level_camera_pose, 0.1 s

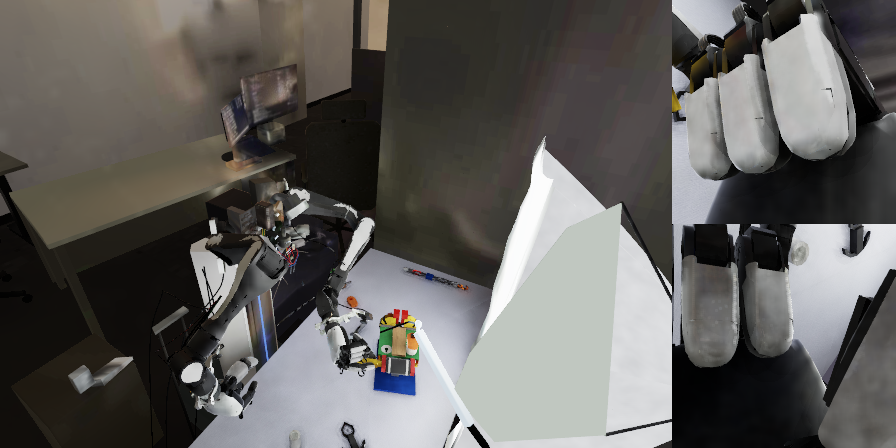R -225 901 686, 77 19 61, 4 -97 25, 54, tips 32 114 77, 35 35 82, 22 77 10, 38 76 -3, 52 74 -17. L 105 945 760, 64 74 -23, -17 -16 -97, 16, tips 33 -89 72, 34 -47 74, 21 -71 12, 35 -70 -1, 51 -70 -13. Camera 1092, 0 53 85, 100 0 0
R444725422577519561504403525054t500500500i500500500m500500500r500500500l500500500 L526736440564574477483484403016t500500500i500500500m500500500r500500500l500500500

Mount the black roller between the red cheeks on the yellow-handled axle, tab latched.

R444725422577519561504403525059t500499500i500501500 L526737440563574477484484403034t500495501i500504501
